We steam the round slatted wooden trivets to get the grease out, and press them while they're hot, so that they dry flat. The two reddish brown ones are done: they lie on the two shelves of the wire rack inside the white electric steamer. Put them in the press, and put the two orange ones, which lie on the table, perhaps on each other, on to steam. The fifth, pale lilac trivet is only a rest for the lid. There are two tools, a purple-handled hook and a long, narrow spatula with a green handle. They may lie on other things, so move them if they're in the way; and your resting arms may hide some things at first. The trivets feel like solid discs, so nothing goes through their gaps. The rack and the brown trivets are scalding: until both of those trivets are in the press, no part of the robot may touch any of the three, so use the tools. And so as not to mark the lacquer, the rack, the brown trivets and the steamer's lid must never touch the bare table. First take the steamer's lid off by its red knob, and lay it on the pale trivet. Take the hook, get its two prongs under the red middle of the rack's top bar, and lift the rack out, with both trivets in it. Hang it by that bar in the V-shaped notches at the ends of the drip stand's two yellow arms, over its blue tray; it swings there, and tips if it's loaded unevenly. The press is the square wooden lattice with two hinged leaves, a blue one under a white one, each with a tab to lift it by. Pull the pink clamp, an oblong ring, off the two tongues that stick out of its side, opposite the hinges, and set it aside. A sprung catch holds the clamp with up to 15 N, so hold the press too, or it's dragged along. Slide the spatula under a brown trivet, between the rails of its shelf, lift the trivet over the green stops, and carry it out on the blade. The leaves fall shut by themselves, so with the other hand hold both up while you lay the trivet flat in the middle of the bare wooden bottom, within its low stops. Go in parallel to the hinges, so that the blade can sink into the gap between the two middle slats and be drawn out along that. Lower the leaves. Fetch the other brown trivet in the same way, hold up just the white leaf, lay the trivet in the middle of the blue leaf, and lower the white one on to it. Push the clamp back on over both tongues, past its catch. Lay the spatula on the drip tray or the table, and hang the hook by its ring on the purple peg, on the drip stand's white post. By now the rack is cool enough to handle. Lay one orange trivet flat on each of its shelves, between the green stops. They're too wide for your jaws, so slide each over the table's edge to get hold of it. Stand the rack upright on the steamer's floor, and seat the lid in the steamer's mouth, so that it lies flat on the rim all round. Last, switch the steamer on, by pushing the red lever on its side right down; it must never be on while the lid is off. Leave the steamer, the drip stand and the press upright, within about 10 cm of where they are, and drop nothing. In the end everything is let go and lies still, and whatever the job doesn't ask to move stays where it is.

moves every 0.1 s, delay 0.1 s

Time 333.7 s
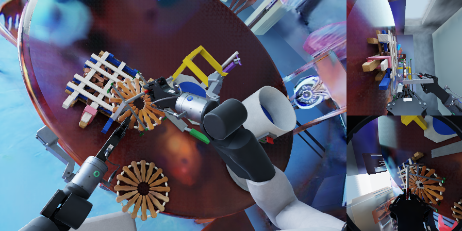C551 R544629351457570557549572450008e637611277 L540646335543498590501400498006e467616215

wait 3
L500501500500500500514
L500501500500500500514
L500500500499500500511
hold
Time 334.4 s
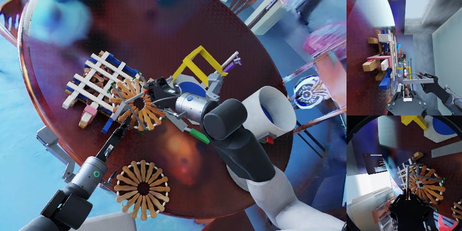C551 R544629351457570557549571450008e637611277 L540646335543499590501400498017e467617215

hold
hold
hold
L495500491
L492501483
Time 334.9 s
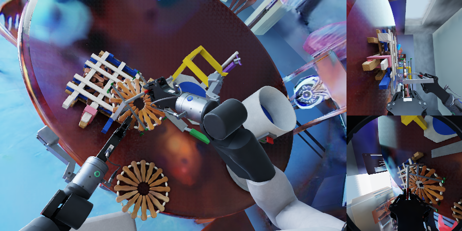C551 R544629351457570557549571450008e637611277 L540646334543499590501400498018e467616214

L491502476
L492501473
L497502468500502500509
L502503464500503500509
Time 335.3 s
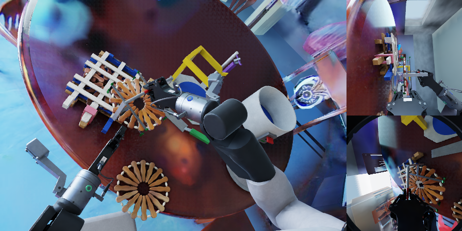C551 R544629351457570557549571450008e637611277 L537646325543499590500400498020e463613208

L504504465499503500505
L505504465499504500507
L505503464500504500507
L505504464499503500505e497490478
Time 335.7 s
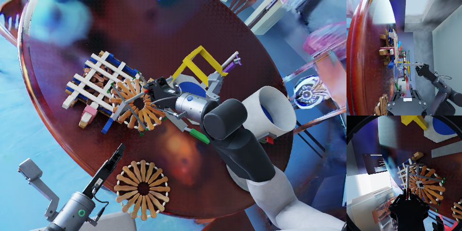C551 R544629351457570557549572450008e637611277 L538647311547499588500400498030e459609201

L508504464499503500500e499491478
L509503464499503499500
L509503466499503500500
L511504466499504500500
